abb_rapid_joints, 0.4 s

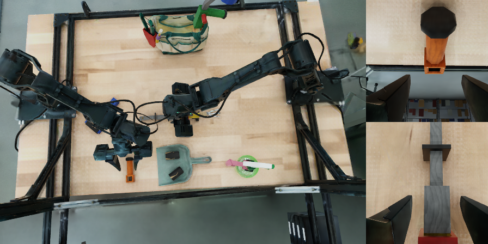R joints 12 121 83 -23 5 10, -83 37 45, -1 50 -87, 100 1 0, 48. L joints -27 98 47 -13 38 -128, -263 204 58, -71 -1 -71, 1 -100 0, 49. Camera -319 11 986, 22 -1 -98, -6 -100 -1
T_ROB_R: MoveAbsJ [11.8,120.5,82.6,-22.8,4.7,9.7], vmax, fine, tool0;
T_ROB_R: g_MoveTo 48.2;
T_ROB_L: MoveAbsJ [-27.5,97.8,46.8,-12.9,38.4,-127.8], vmax, fine, tool0;
T_ROB_L: g_MoveTo 49.5;

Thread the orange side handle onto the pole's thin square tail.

T_ROB_R: MoveAbsJ [11.6,123.8,83.6,-20.2,4.5,9.4], vmax, fine, tool0;
T_ROB_R: g_MoveTo 47.9;
T_ROB_L: MoveAbsJ [-32.8,106.1,47.0,-1.3,35.9,-133.4], vmax, fine, tool0;
T_ROB_L: g_MoveTo 50.1;
